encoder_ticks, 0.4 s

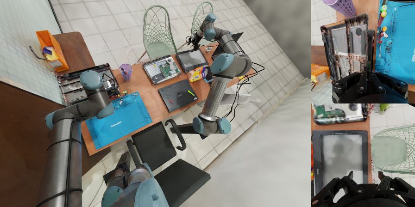R joints 61 -38 51 -103 -90 64, 780 -678 68, 0 0 -100, 100 -4 0, 87. L joints -90 -102 -111 -42 102 -90, 580 328 142, 25 21 -94, -97 -2 -26, 4. Camera 252 203 822, 16 -32 -94, -44 -87 22
2742,1621,2623,879,1023,2773,87,1028,891,781,1572,3210,1021,4

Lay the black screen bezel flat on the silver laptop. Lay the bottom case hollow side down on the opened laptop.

2739,1619,2617,897,1036,2764,88,1028,891,781,1572,3210,1021,0
